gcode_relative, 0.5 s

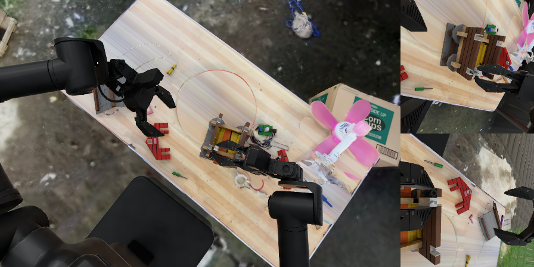R 446 -8 166, -27 74 -62, 94 35 1, 31. L 416 175 203, 2 -68 -73, -88 -36 30, 108. Camera 342 -12 985, 14 11 -98, 62 -78 0

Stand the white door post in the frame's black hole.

T1 G91 G1 X-0.6 Y-1.9 Z-4.0 A0.3 B-0.3 C0.1 S0.0
